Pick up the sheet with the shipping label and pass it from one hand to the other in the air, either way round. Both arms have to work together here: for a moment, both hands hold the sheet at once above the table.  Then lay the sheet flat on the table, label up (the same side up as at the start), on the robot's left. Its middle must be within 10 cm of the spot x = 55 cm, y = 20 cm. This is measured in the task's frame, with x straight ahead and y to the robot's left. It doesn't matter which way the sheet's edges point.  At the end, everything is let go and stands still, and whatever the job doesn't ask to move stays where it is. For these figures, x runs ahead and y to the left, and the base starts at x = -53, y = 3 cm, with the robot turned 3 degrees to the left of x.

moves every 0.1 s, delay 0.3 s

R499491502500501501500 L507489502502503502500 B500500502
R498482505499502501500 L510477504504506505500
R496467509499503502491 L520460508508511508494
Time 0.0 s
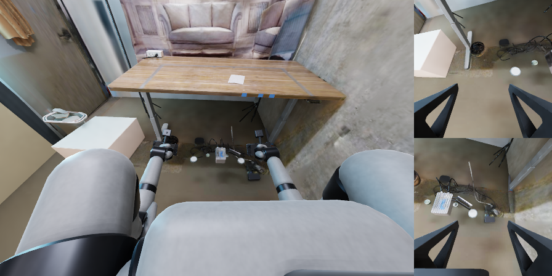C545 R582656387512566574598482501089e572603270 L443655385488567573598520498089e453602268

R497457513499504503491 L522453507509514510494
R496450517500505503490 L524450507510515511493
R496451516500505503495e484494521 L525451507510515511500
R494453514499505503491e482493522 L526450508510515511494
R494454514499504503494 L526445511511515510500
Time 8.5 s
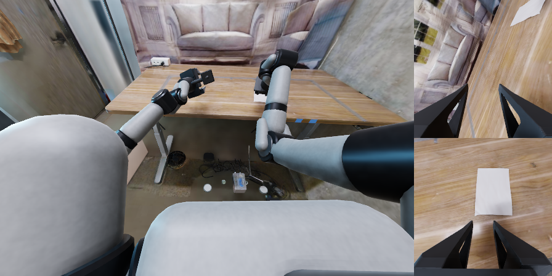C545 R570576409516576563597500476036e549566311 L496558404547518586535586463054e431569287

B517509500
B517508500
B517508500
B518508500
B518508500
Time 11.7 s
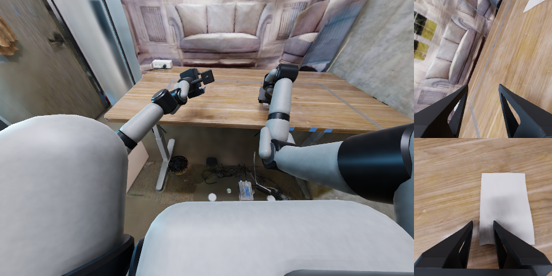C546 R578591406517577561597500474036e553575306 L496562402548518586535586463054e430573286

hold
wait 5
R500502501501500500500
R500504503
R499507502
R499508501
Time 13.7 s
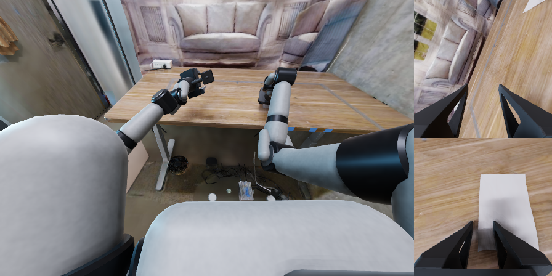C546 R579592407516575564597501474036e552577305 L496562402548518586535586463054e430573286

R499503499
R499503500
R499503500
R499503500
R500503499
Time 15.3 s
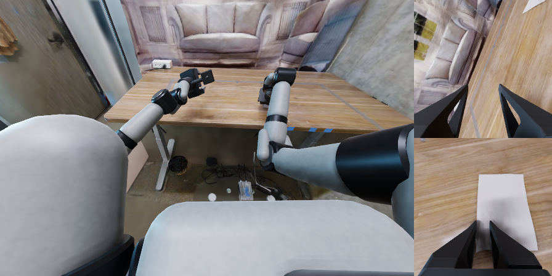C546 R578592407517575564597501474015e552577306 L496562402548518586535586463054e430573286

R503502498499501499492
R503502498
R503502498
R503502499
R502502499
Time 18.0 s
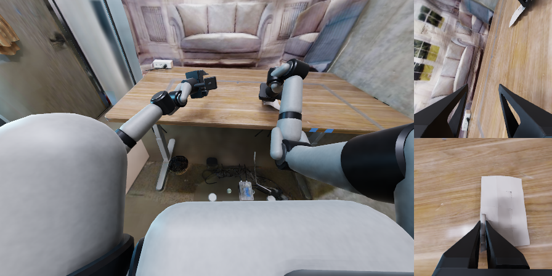C546 R574583401506578562599504486008e564571302 L503560396562513578519593470054e431569282

R485463497503481500493 L511494496505507503500
R475463497504479501492 L510498497505506504500
R471463496504479501492 L510498497505506504500
R470466495504480501492 L510497497505507504500
R465464494504479501492 L510497497505507504500
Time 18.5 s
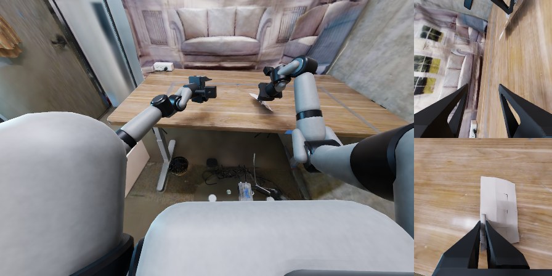C545 R569581398484579559599509514008e581568301 L510565396570513571508597475054e433569286

R476470498505487500493 L506497498503504502500
R477470498505488500493 L507497497503504502500
R467472494504484502492e514463497 L508498497503505503500
R470473495504485501493e513462497 L507498498503504502500
R478471497504488500492 L506497498503504502500
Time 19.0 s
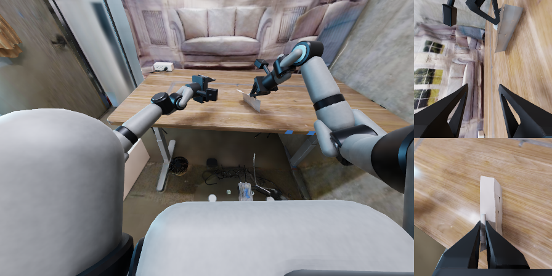C545 R557574394466579551590512542008e592555299 L514564395575512565500598481054e435568288

R479474497504489500493 L506498498503504502500
R473478495504488500493 L505498499503503502500
R476479496504490500493 L506498498502503501500
R484482498504493500492e502477498 L504499498
R486482499504494500493e502476498 L504499499501502501500
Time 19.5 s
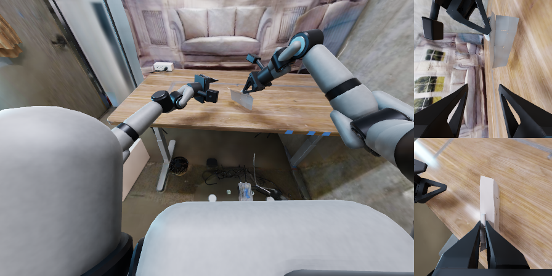C545 R546569390454578543580515558008e596545298 L516564394579513560495599485054e436566290

R488483499503495500492 L503499499
R486482499504495500492 L503498499501501501500
R484485498503494500493 L503499499501501501500
R484487497503494500493 L503499498502502501500
R485485499504495499492 L504499498
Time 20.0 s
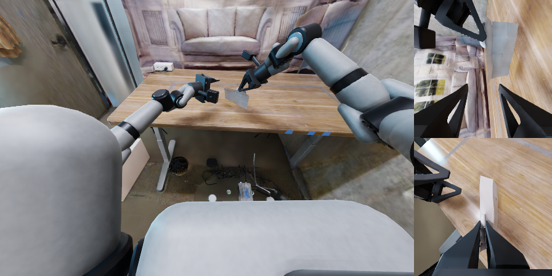C545 R540565389448576539573516566008e596538298 L517564394580513558493599488054e436566291

R485484499504495499493e498483499 L503499499
R487486499503495500493e499482499 L502499500
R490485499503496500493 L502498500
R495487501503498500493 L502499500
R493487500503498500493 L502499499
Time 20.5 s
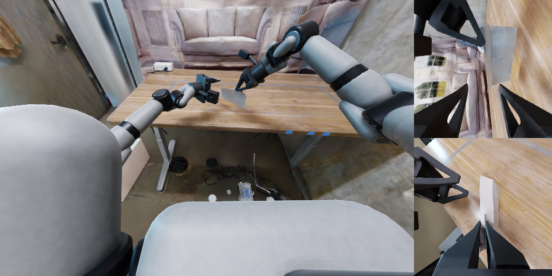C545 R536565387446577535569516570008e596535298 L518564394581513557492599489054e437566291

R492488500503498500493
R492489500503498500493
R494490500503498500493
R496494499
R497497499
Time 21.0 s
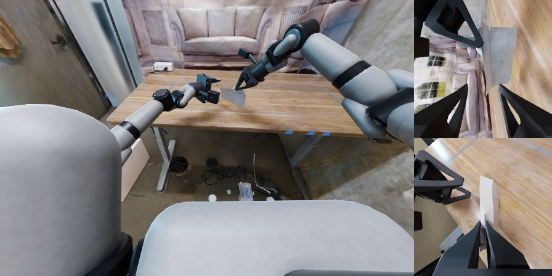C545 R536563388446576536569516571008e595533298 L518564393581513557492599490054e437565291

hold
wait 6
L507501505
L513503509
L516503510
L511500505
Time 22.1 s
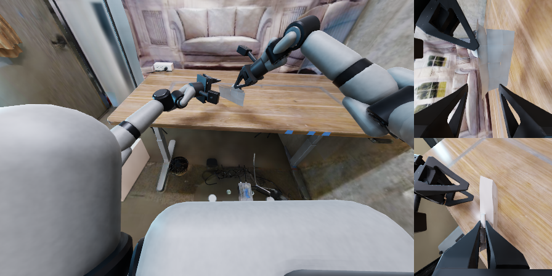C545 R535562388445575536568515572008e595533298 L518564394581513557491599490054e437566292

L509499503
L508500504
L509502505
L508501504
L508500503
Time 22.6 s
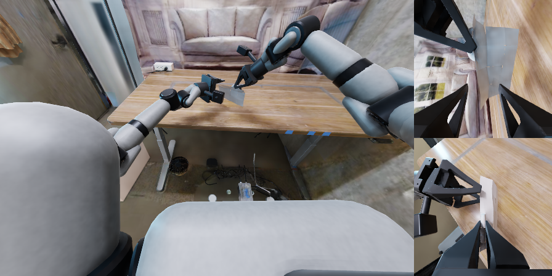C545 R535562388445575536568515572008e595533298 L523565397581513557491599490054e442566295

L508500503
L507500503
L505500502500501500460
L502499500500501500460
L501499500500501500460
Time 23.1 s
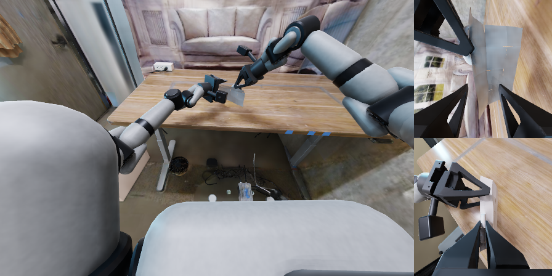C545 R535562388445575536568515572008e595533298 L526566399581513557491599490054e445566297

L501499500500500500481
L501499500500500500492
L501499500500500500492
L500500500500500500492
hold
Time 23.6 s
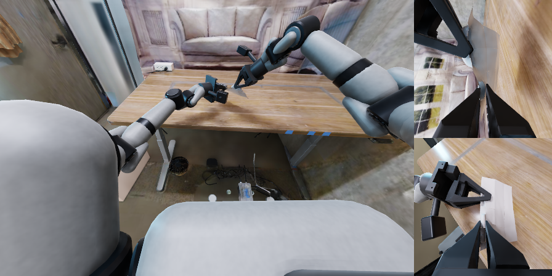C545 R535562388445575536568515572008e595533298 L527567400581513556491599490008e446566297

hold
hold
hold
hold
hold
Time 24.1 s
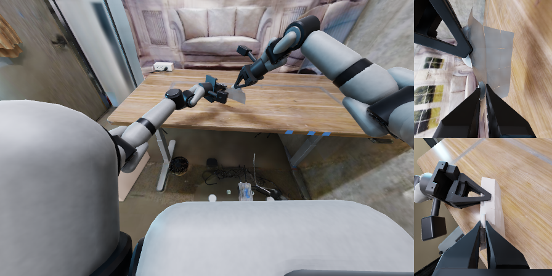C545 R535562388445575536568515572008e595533298 L527567400581513556491599490008e447566297

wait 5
R500499500500500500522
R500499500500500500522
R500499500500500500519
hold
hold
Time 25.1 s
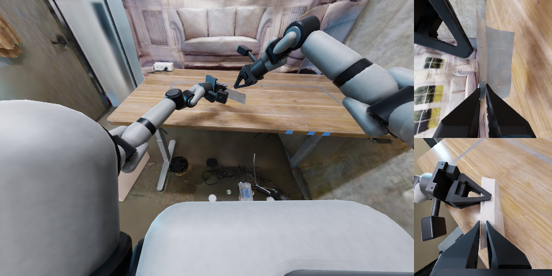C545 R535562388445575536568515572019e595533298 L528567400582513556491599490008e447566297

hold
hold
R502490497
R504480494
R511477493501501500500 L498500503499496500492
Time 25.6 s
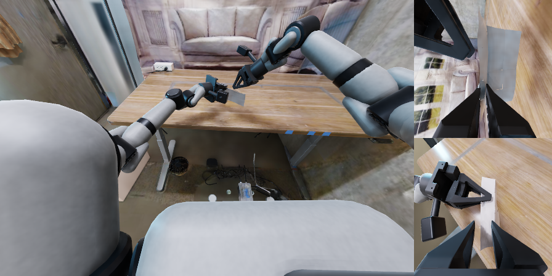C545 R535562388445575536568515572029e596532298 L528567400582513556491599490008e447566297

R517478495503502500500 L496500505498491501492
R527491499506504501500 L491502513497486501492
R533499503509505501500e525505479 L483509522495483502492
R539509508509506502500e524508478 L478512528495483502492
R540512510508506501500 L480511528496485502492
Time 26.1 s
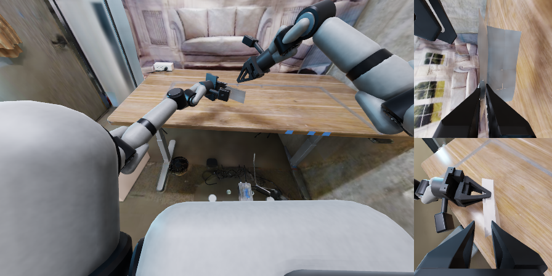C545 R539553386445574540569512572029e599530295 L527565402576513563493599489008e446567297

R534511509506505501500 L484508526497488501492
R530509509506504501500 L482509527497488501492
R529509510506503501500 L480507529497486501492
R526510509504502500500 L481503527497487501492
R515508504 L484506524497486501492
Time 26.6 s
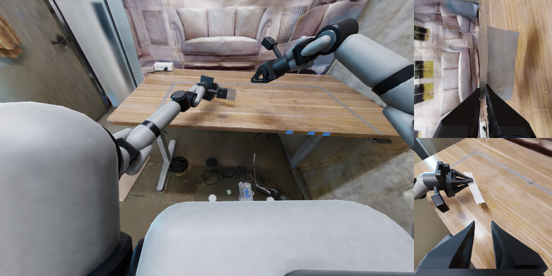C545 R554555390447565555574504567029e608532287 L517572414558520579493598480008e449568298

R505502501 L483510525496482501492
L489514515492485501492
L496514504489490501492
L498518492486496502492
L502519486485500502492
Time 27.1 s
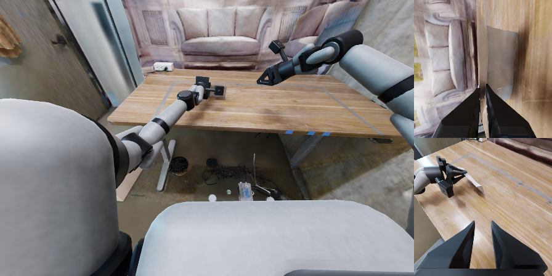C545 R561557393448561559575500566029e611534284 L507578426534527590497596472008e456567301

L503513488490501501492
L494514491490499501492
L497513490489499501492
L500511490490500501492
L499508492492500501492
